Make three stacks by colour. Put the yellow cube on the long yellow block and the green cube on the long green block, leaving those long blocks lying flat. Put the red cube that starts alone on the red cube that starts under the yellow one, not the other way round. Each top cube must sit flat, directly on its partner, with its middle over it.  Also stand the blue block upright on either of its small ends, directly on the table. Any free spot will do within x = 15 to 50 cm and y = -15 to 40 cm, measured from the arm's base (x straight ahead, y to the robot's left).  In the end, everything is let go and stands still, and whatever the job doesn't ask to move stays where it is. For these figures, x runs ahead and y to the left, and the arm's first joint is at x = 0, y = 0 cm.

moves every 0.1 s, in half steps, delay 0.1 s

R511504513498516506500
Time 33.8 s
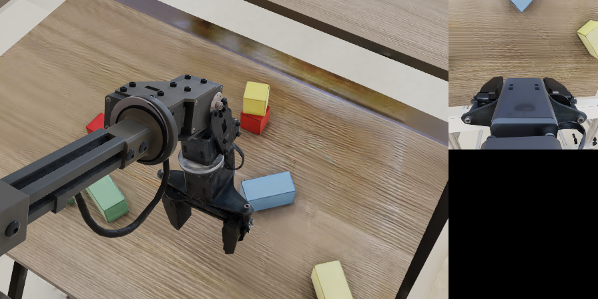C555 R497625313501598480414511550051

R522510530495528512500
R527516536497534516500
R527518534495532516500
R527516534495532516500
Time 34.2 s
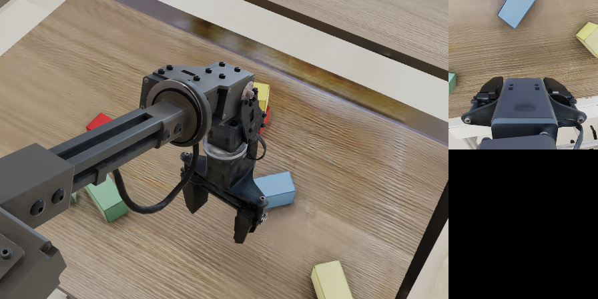C555 R502627319490597479425506566051

R527516534495532516500
R527516534495532516500
R527516534495532516500
R527518536497532516500
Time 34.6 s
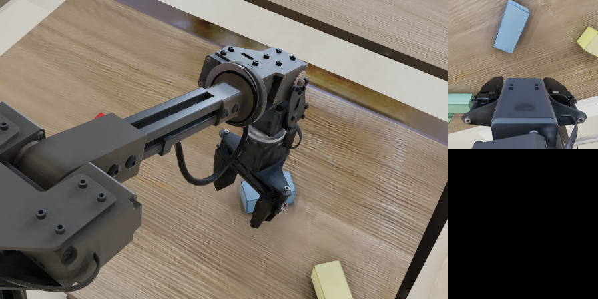C555 R508628326476595481442502582051

R527520534497532516500
R524518532495528514500
R520516528495524512500
R516512523497520510500
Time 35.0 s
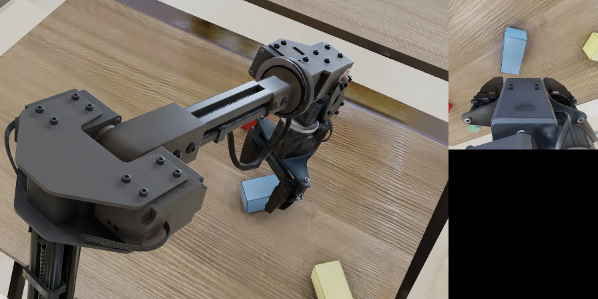C555 R513630332465593485461500592051

R507510515499510508500
R507508513500508506500
R505508514500510506500
R507508515499512508500
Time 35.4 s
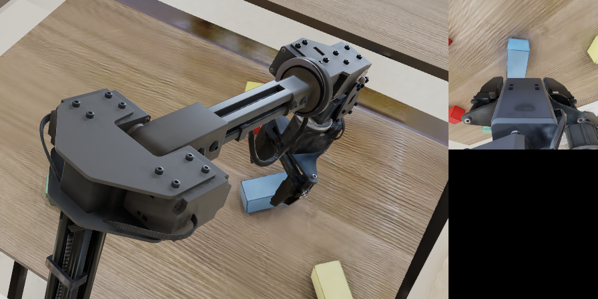C555 R515631334462592487467499594051

R507510515497510508500
R509510515498510506500
R505508514500510506500
R503506508500506506500
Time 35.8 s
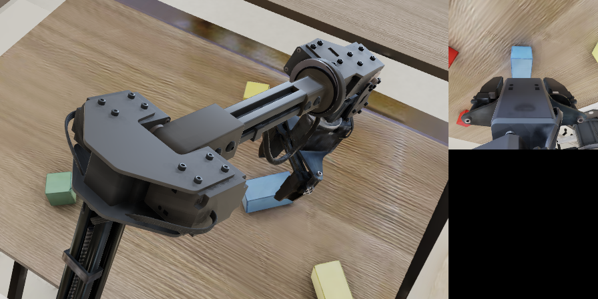C555 R517632336458590490475499597051

R500504506
R498504504
R498502506
R498502506
R498502504
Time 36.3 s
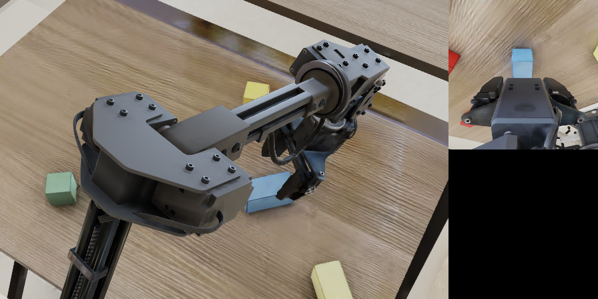C555 R517633336457590490477499597051

R498502504
R498502504
hold
hold
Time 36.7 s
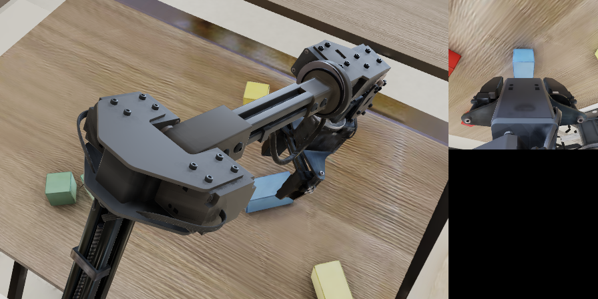C555 R517633337456589490477499597051

hold
R496516500500496500500
R496530498500494500500
R496532498498494500500
R496528498498494498500
R498524496500494498500
